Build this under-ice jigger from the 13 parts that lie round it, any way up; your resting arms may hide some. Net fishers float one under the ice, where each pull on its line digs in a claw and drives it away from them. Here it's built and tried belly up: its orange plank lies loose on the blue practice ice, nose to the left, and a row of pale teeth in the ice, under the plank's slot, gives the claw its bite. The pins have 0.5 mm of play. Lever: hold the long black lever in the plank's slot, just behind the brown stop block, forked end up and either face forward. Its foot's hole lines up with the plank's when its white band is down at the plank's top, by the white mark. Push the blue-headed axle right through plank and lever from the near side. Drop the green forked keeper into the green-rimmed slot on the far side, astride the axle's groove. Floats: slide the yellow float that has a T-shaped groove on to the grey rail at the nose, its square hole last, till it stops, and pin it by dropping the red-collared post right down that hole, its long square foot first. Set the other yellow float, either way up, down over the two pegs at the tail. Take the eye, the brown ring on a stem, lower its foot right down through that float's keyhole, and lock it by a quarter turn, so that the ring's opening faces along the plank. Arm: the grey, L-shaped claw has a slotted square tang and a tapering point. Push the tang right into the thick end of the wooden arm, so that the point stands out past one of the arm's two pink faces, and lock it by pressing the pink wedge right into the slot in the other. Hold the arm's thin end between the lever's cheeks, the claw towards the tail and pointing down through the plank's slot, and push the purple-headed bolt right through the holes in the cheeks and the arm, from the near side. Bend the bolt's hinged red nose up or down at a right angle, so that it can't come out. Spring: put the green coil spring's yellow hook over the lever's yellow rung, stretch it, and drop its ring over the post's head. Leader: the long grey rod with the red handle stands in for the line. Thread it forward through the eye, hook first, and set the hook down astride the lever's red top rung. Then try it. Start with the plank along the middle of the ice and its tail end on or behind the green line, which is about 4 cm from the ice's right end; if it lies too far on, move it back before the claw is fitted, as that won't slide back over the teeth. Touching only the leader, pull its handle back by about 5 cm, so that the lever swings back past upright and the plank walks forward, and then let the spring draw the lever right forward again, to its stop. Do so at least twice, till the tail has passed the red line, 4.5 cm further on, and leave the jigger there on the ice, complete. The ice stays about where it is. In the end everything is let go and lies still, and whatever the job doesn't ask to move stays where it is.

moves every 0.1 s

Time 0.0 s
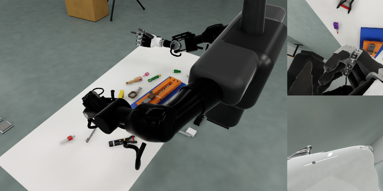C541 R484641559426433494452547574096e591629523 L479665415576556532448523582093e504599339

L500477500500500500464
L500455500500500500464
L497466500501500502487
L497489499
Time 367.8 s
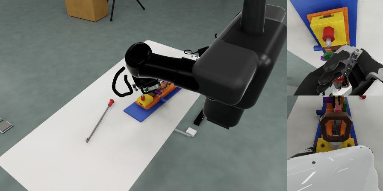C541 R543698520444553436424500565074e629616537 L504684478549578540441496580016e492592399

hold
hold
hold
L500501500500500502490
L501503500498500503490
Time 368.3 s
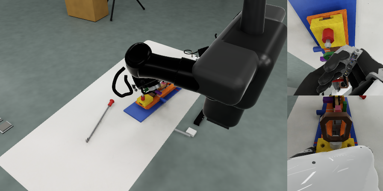C541 R543698520444553436424500565074e629616537 L503684478547579540440496580016e492592399

L503504501497500502490
L502503502497500503490
L501503501496500505490
L502503501496501504490
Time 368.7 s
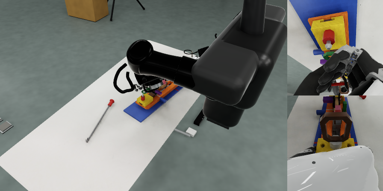C541 R543698520444553436424500565074e629616537 L504685478544583536440497580016e494591403

L503503501494501505490
L500503502493500507490
L501502503494501506490
L500500500500500500490
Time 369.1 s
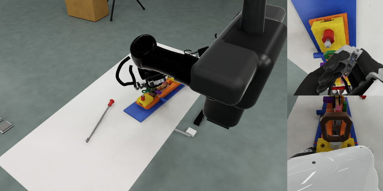C541 R543698520444553436424500565074e629616537 L504686479538588530441499580016e496589407

L500500500500500500490
hold
hold
hold
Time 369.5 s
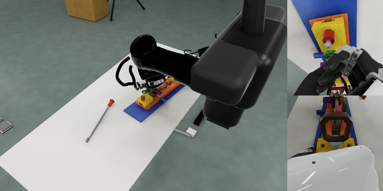C541 R543698520444553436424500565074e629616537 L504686479538588529440499580016e496589407

hold
L499499499499500501490
L498499498498499502490
L498499497
L499499497
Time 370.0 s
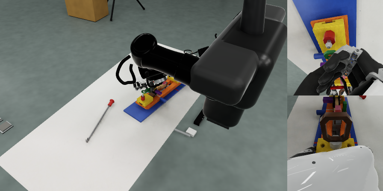C541 R543698520444553436424500565074e629616537 L503686478537589528440500580016e496588408

L498500496e502494502
L497499496e502494501
L498498498501500499490
L497500497
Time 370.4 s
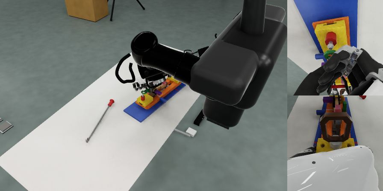C541 R543698520444553436424500565074e629616537 L503686477538588529440500580016e496587408

L495501496502499499490
L497501497
L498500498
hold
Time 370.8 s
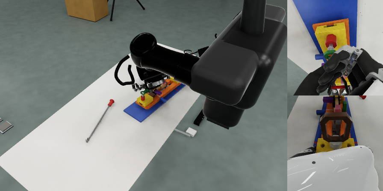C541 R543698520444553436424500565074e629616537 L502686476538587530439499580016e496588406

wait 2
L499502499502500499490
L499503498503500498490
L499504497503499497490
L499504498504499496490
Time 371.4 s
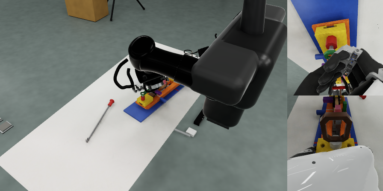C541 R543698520444553436424500565074e629616537 L502686476541585534440497580016e494589404

L499505499506500495490
L498505499505499495490
L498505498505499495490
L499505499506499494490e492520480
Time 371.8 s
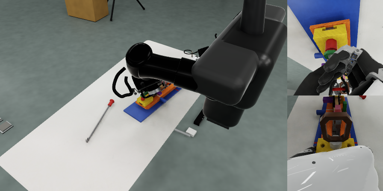C541 R543698520444553436424500565074e629616537 L502688476547578541440495580016e492594400

L499505499506499495490e493520480
L497506496502498497490
L499502498
L500500500
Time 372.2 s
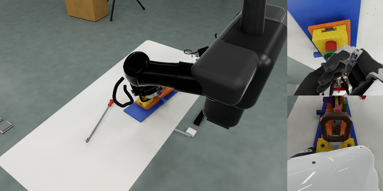C541 R543698520444553436424500565074e629616537 L502688476549575544439494579016e491598396

hold
hold
hold
L500500500500500500525
L500500500500501500525
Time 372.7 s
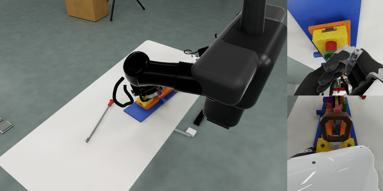C541 R543698520444553436424500565074e629616537 L502689476549575544439494579022e491598396

L500500500500501500513
hold
hold
hold
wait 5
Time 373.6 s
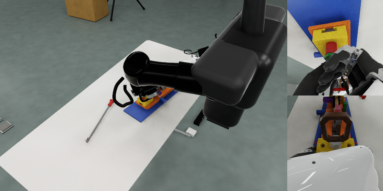C541 R543698520444553436424500565074e629616537 L502689476549575544439494579029e491598396

R500500500500500500524
R500500500500500500524
R500500500500500500519
R500500501500500500505
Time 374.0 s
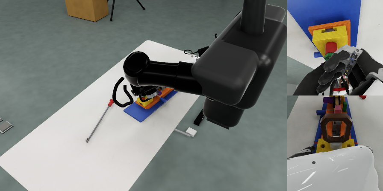C541 R543698520444553436424500565086e629616537 L502689476549575544439494579029e491597395

hold
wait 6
L499490498
L497480496
L495472496
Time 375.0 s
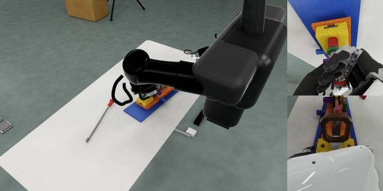C541 R543698520444553436424500565087e629616537 L502684474550575543440495579029e491594393

L494468498
L496462500
L498458501e502476481
L498472501e501486487
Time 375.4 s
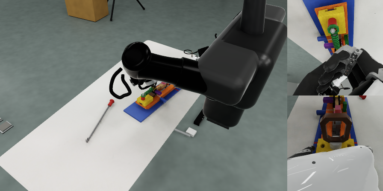C541 R543698520444553436424500565087e629616537 L501670474550575543440494579029e491585388

L497491499
hold
hold
hold
L500500503e499503501
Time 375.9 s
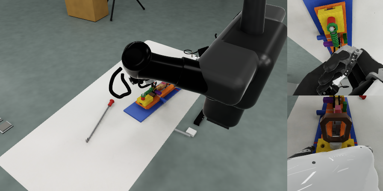C541 R543698520444553436424500565087e629616537 L500669474549575544439494579029e491585387

L498499510502500500500e498509502
L494500519505500501500e497518503
L490502525505499501500e496527504
L484503529505497501500e496534503
